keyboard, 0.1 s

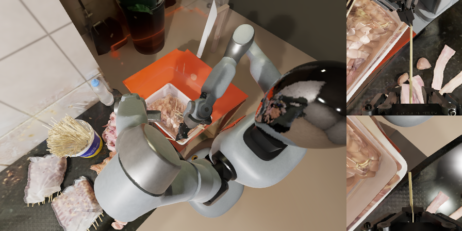R 20 899 245, -34 91 -23, 5 -23 -97, 3. L -106 805 252, 14 99 0, -4 0 -100, 31. Camera 1003, 0 92 40, 100 0 0

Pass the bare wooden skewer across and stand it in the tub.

R> x3 L> d1 x31
